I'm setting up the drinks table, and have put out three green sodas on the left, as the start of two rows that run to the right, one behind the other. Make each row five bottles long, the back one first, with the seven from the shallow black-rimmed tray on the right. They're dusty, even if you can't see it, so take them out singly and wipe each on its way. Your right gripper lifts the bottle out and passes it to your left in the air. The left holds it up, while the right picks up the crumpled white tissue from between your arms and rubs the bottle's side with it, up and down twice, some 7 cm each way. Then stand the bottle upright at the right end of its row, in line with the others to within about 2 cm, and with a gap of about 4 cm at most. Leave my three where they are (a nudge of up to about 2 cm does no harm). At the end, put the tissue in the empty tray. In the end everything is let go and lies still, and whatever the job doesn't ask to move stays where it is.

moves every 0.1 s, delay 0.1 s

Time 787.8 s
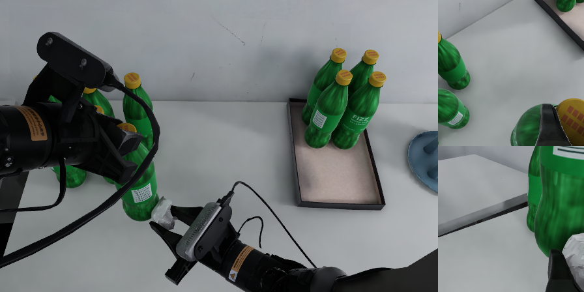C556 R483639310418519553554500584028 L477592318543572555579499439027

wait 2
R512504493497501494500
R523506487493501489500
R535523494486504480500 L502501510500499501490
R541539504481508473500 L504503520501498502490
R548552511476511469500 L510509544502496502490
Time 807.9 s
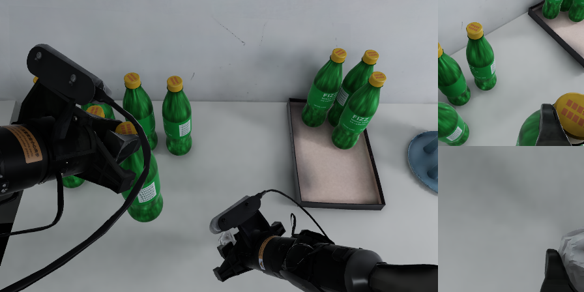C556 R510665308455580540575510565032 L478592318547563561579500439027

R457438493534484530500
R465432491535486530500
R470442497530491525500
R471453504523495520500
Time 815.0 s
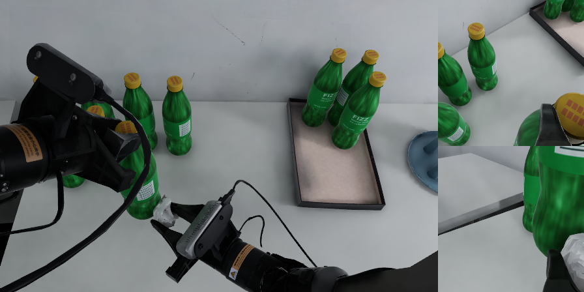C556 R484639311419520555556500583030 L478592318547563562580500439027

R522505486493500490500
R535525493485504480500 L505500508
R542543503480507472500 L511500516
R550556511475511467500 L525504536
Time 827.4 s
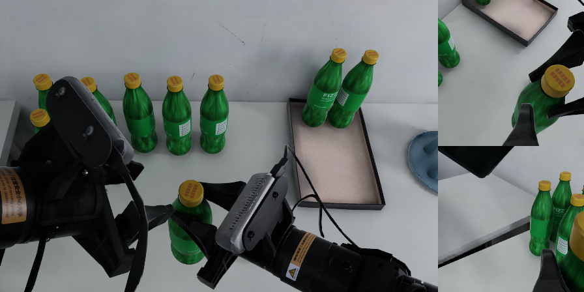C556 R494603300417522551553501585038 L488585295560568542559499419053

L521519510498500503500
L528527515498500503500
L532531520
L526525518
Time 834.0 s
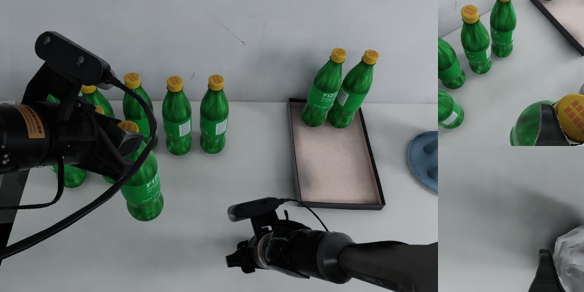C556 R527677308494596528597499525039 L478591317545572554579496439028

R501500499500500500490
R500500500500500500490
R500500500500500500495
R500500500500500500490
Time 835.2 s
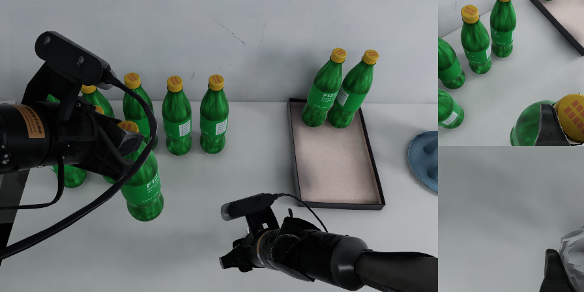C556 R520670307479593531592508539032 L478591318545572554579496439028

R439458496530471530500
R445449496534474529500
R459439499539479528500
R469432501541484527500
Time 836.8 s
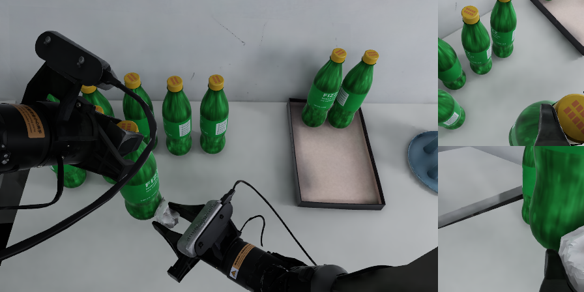C556 R484641311419523554556501583032 L478591318545572554579497439028

R497492502
R497494502
R499496501
R500497500
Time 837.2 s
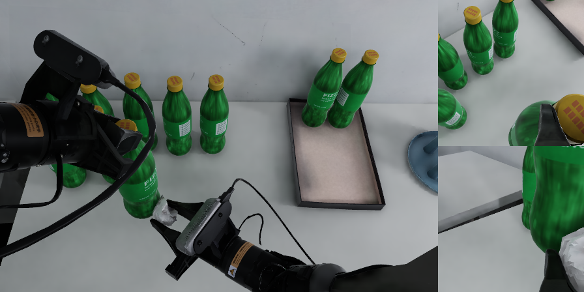C556 R483639312419521554556501583032 L477591318544571554579497439028

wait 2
R501492499
R502486499
R502473498
R502464498
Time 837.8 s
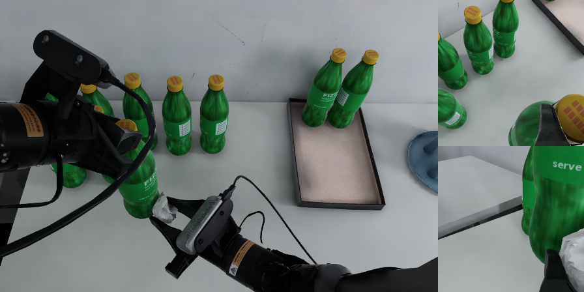C556 R483635312418519555556500583032 L477591318544571554580497440028

R502459498
R502458498
R502468498
R502477499
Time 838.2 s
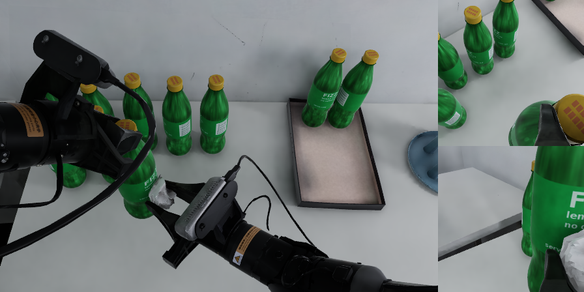C556 R484621311418518555556500583032 L477591318544571554580496440028

R501497499
R501512500
R501531500
R500547501
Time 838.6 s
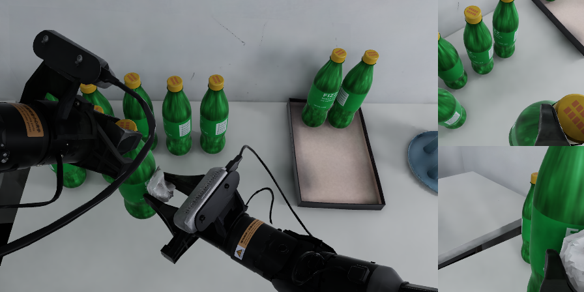C556 R484617311418518555556500583032 L477591318544572554580496440028

R500559501497500498500
R501561501497501498500
R502550500
R502538500
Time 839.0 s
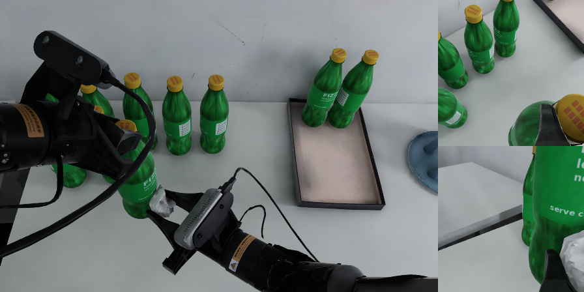C556 R483632311418518555556499583032 L477592318544572554580497440028

R502516499
R503501499
R504483498498500498500
R504467498
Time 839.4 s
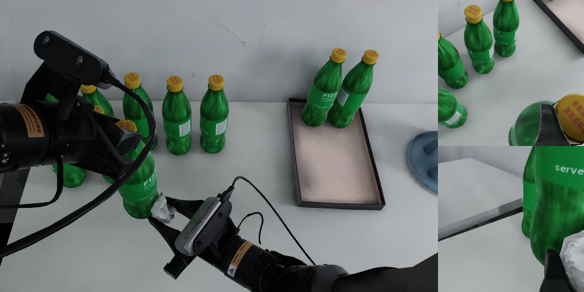C556 R483636311418518555556499583032 L477592318544572554580497440028

R502457498
R502455498
R502466498
R502476499
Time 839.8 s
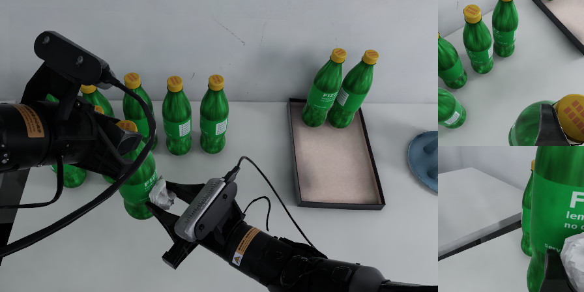C556 R484619311418518555556500583032 L477592318544572554580496439028

R501496499
R501511500
R500529500
R500544501
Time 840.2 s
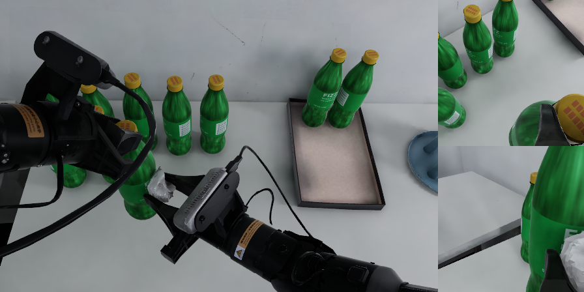C556 R484617311418518555556499583032 L477592318544572554580496440028

R500556501497500498500
R501559501497500498500
R502548500497500498500
R503537501
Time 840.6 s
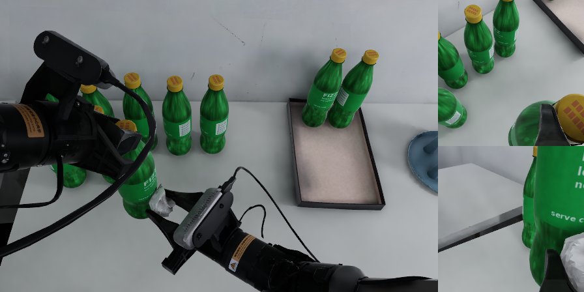C556 R483631311418518555556499583032 L477592318544572554580497440028

R503523501
R503515501
R504511500
R504511500498501498500
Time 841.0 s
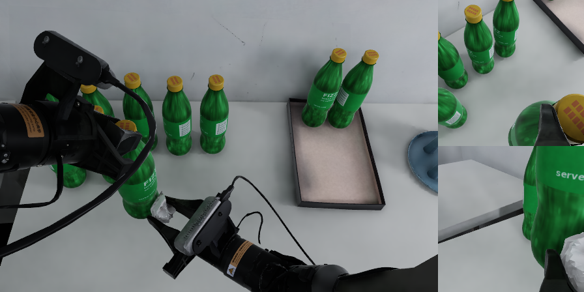C556 R483636311418517555556499583032 L477592318544572554580497440028

R504511500498501498500
R504511500498500498500
R503509500498500498500
R503506500
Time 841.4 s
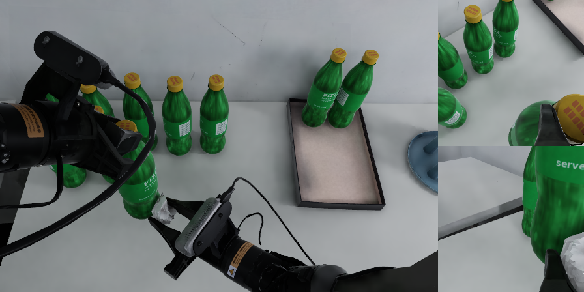C556 R483637311418519555556499583032 L477592318544572554580497439028

R501503500
R501502500
hold
hold
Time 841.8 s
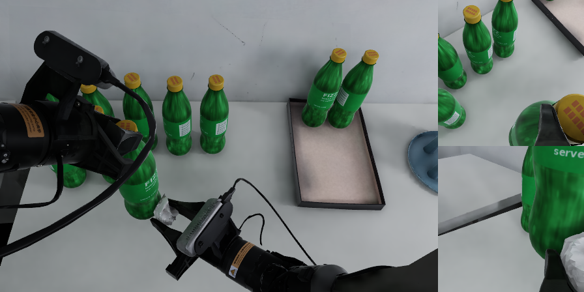C556 R484639312419520555556500583032 L477591318544572554579496439028

hold
R511502493496500495500
R522505486493500490500
R534525492485504480500 L501505508500499500490
R541543502479508472500 L501510516500498500490
R549556509474511467500 L501523536500495501490
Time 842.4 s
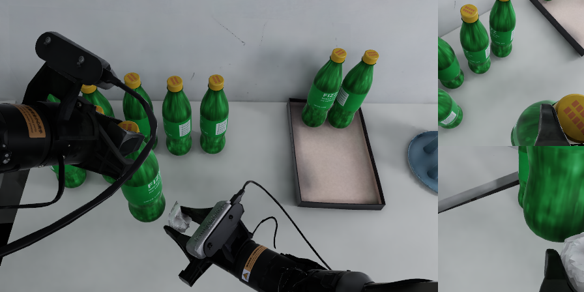C556 R491643309424535554558500582032 L478592318545572553579495440028

R553557510472513466500 L502533554501492501490
R558549505471513468500 L498545565501490501490
R561542499471513470500 L493552569501489501490
R560536490471513472500 L488550562501490501490
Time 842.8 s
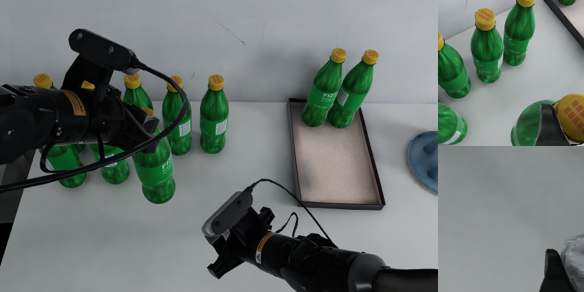C556 R509661312453576545569500572032 L480603333541572555584493446028

R557531485472512475500 L485546554501491501490
R537530488482508484500 L486532538502494501490
R519529493491503492500 L488521525502496501490
R505522498497500497500 L492508513502498501490
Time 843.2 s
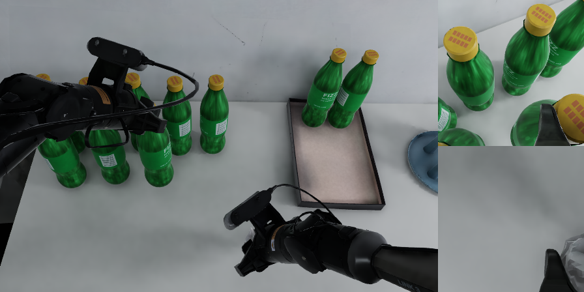C556 R526672308478594526578501563032 L477619349535574558589493455028

R502516499 L494501506
R500508500500500500514 L495499503
R500503500500500500513 L495497502
R500501500500500500507 L495497502
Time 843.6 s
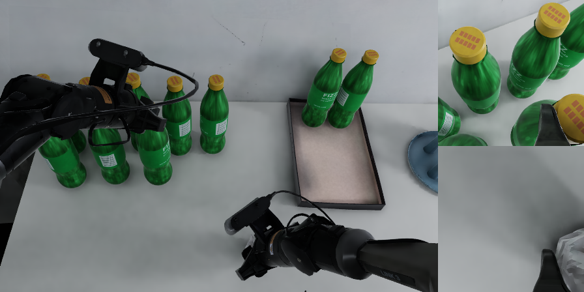C556 R527677308480595525578500562041 L476620351534574558589493456028

L495497502
L495498502
L496498501
R500500500500499500522 L497499500
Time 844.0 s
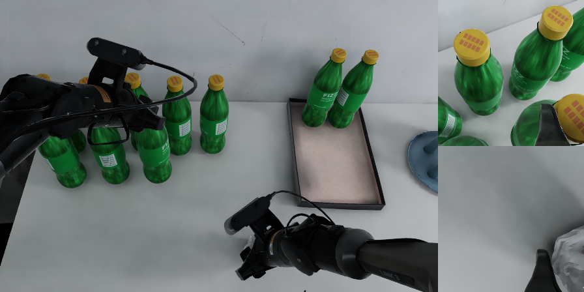C556 R527677308480595525578500562044 L476620352534573559590494456028

R500498500500499500522
R501482498500500500515
R503467495500500500505 L500498499
R503471495 L500498500
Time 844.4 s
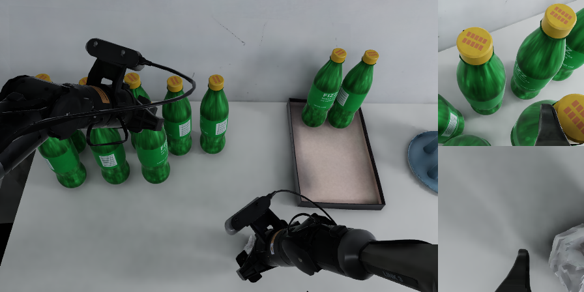C556 R527675308480595525578500563068 L475621352534573559590494456028

R501482498
R499492499
R498494500
R498494501
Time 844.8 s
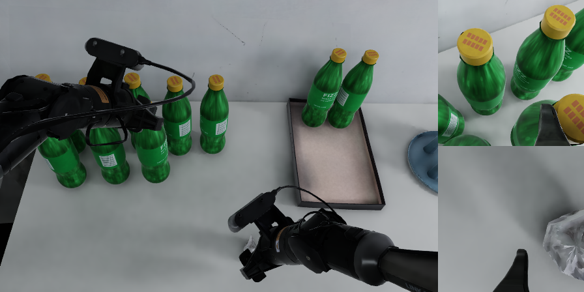C556 R528670307480595525578500563069 L475620352534573559590494456028

R498494501
R498496500
R499498500
hold
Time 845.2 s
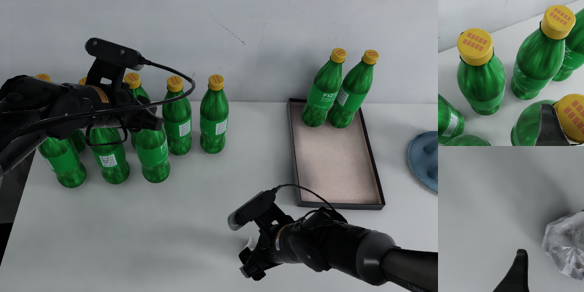C556 R528669307480595525578500563069 L475620352534573559590494456028

hold
R495496512503502504500 L496507502501499501490
R491492524506505507500 L492514505502497501490
R488484546513509513500 L492519504502498501490
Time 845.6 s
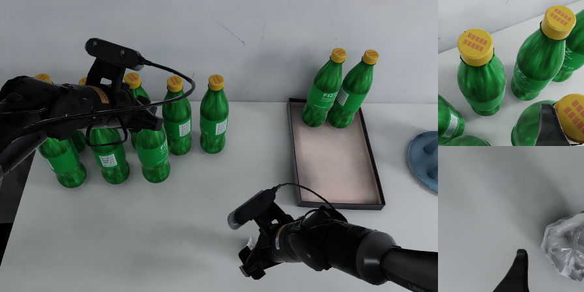C556 R527668308479594526578500562069 L475621352534573560590494456028

R487479563518513517500 L494520503
R493475573522515517494 L496515502
R500472576523516516494 L499511501
R511469575523517513494 L500507501500500500514
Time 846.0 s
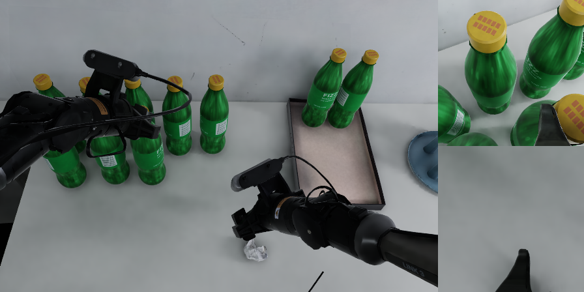C556 R523660330468581550587504549064 L473626352532572561591496458028

R518467573523518512500 L500505501500500500512
R527466569524519509500 L500503501499500500524
R534466566524519507500 L498517495493500503515
R543465561524520505495 L493526483488500506507
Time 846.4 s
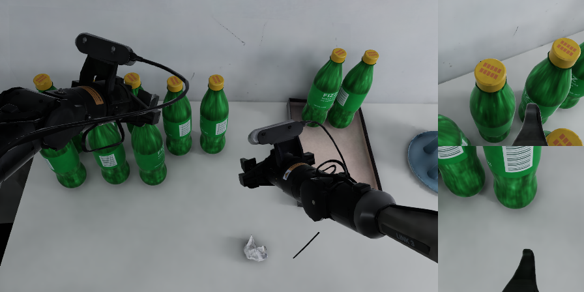C556 R528651350471564571594504535062 L474616356535562570590496458049

R549465558523521504495 L490524474486500506500
R555464551523522502495 L484515461486500508500
R560464547523523500500 L479510452485500509500
R563466539522523499500 L479518456484499509500
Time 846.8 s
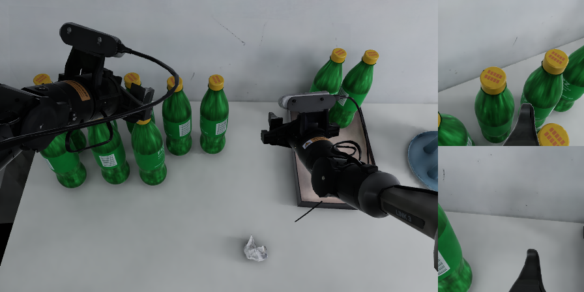C556 R543640368486543589599503514056 L472607351536559572591497458053

R565467533520523498500 L484528463484500509500
R554474522516519497500 L490540475483500509500
R542481515512514497500 L494547483482500508500
R525491508507509498500 L496549487482500508500
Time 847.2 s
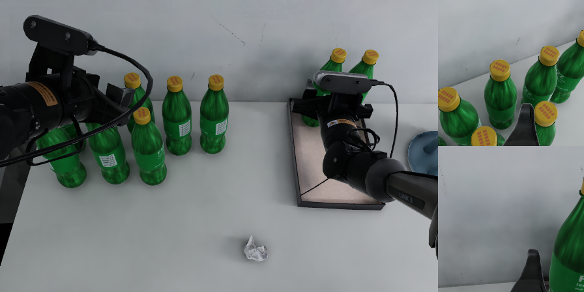C556 R560630379507525597600501493055 L468599343534559573591499458053

R514497504503505498500 L497549489483500508500
R509499502502503499500 L497548489483500507500
R507500501501502499500 L497548489484500507500
R507500501 L498542491485500506500
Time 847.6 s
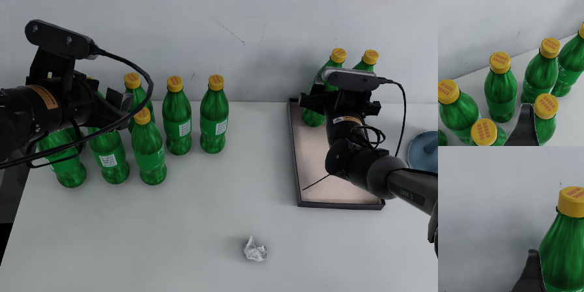C556 R563629380511522597599501489055 L467602342533562571591499458053

R507500501 L499531493489500505500
R505500501 L499517496494500503500
R503500501 L499506498
hold
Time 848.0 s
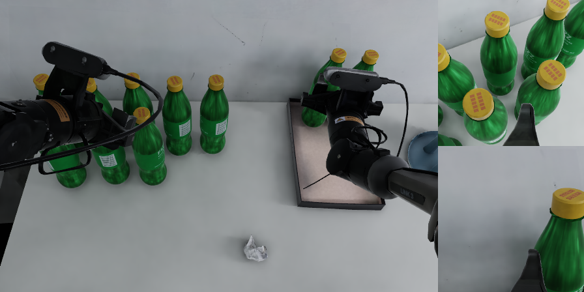C556 R565629380512521597599501487055 L467611340530571564591499458053

hold
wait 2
R504505513
R507511525
R507512534
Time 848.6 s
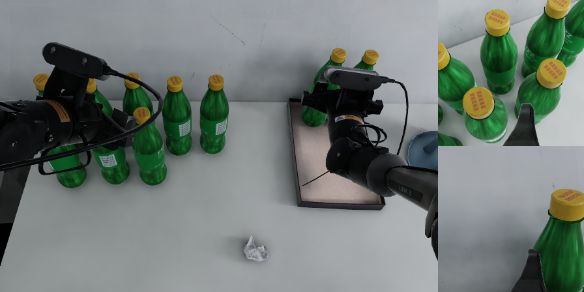C556 R566630384514520597599499486055 L467611340530571564591499458053

R505511537
R501508530
R499507521
R498506511498499500493
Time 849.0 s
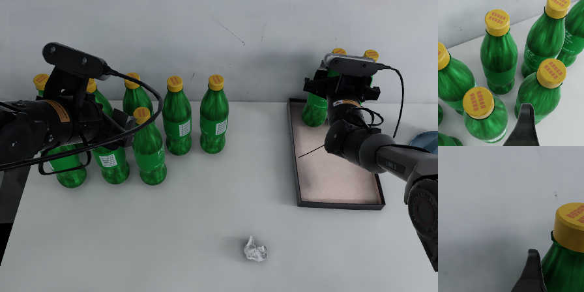C556 R569632394514519597599499485055 L467611340530571564591499458053

R497505505498499500493
R497504502498499500460
R497504500498499501460
R498505500498499501464
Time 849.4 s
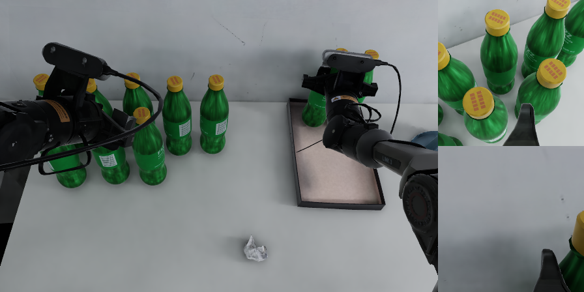C556 R568633396514519597599499486037 L467611340530571564591499458053

R498504499498499501464
R498505499498499501464
R498491499498497501490 L503498497500501500500
R498477499498495500490 L507495494500503500500
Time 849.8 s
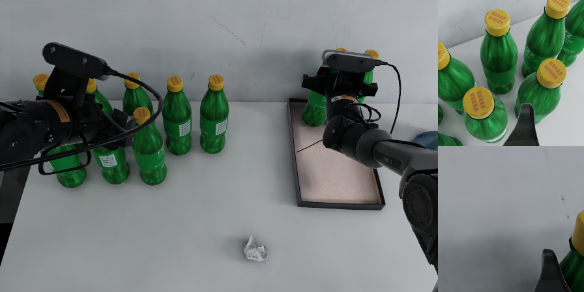C556 R568633396513519597599499487037 L467611340530571564591499458053

R497452497499491501490 L514490487500505500500
R497427497501488501490 L518485482500507500500
R490411488505487501490 L520480479501508499500
R483395480511487500490 L519476478502508499500
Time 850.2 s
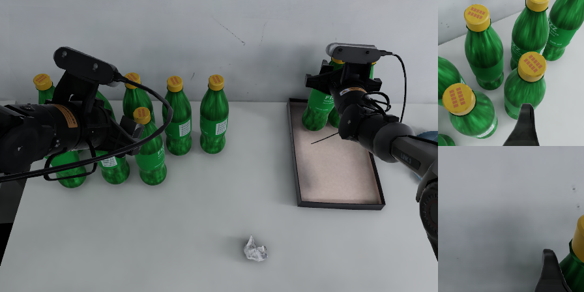C556 R567632394503535594600500497037 L471611336533573560588499453053

R468399464517488500490 L519476477503508499500
R457408452521488501490 L518477476502508499500
R450423443522487502490 L517477475502508499500
R444437439519485503490 L516477475502508498500
